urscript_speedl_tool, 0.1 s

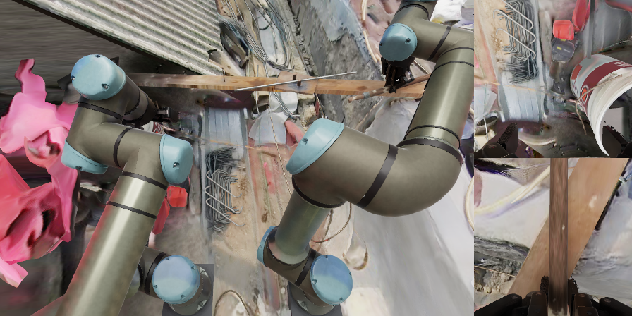R 510 563 676, 27 96 6, 24 -1 -97, 22. L -242 535 499, -2 87 49, -100 -2 -1, 88. Camera 1050, -1 82 57, 100 1 0

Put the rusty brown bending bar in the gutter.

speedl(in_tool([0.011, 0.001, -0.063, 0.00, 0.00, 0.00]), a=5) # right
rq_move(255) # right
speedl(in_tool([0.000, 0.000, 0.000, 0.00, 0.00, 0.00]), a=5) # left
rq_move(0) # left
